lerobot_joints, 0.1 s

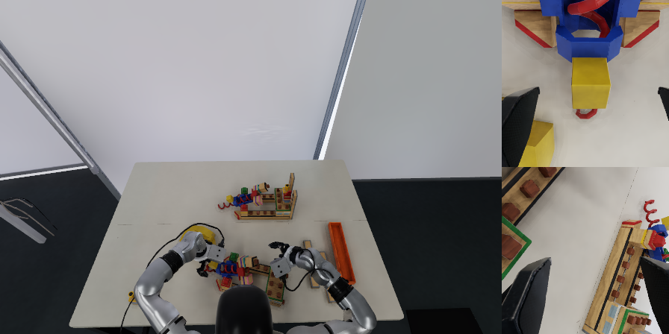R joints -39 -76 26 -19 2 -6 49, 304 -106 144, 44 59 -67, 60 36 71, 56. L joints -104 64 -103 6 -36 14 -66, 290 130 90, -9 -22 -97, -96 28 2, 81. Camera -64 -9 1015, 67 -3 -74, -4 -100 0
{"right_j1.pos": -39.2, "right_j2.pos": -76.1, "right_j3.pos": 26.1, "right_j4.pos": -19.0, "right_j5.pos": 2.2, "right_j6.pos": -5.5, "right_j7.pos": 49.0, "right_grip.pos": 67, "left_j1.pos": -103.7, "left_j2.pos": 63.6, "left_j3.pos": -103.3, "left_j4.pos": 5.9, "left_j5.pos": -35.9, "left_j6.pos": 13.6, "left_j7.pos": -65.9, "left_grip.pos": 97}

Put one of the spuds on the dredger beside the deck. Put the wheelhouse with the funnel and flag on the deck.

{"right_j1.pos": -43.3, "right_j2.pos": -74.5, "right_j3.pos": 31.5, "right_j4.pos": -10.3, "right_j5.pos": -21.5, "right_j6.pos": -15.2, "right_j7.pos": 43.4, "right_grip.pos": 67, "left_j1.pos": -110.2, "left_j2.pos": 65.7, "left_j3.pos": -104.6, "left_j4.pos": 0.3, "left_j5.pos": -37.3, "left_j6.pos": 28.1, "left_j7.pos": -67.6, "left_grip.pos": 99}
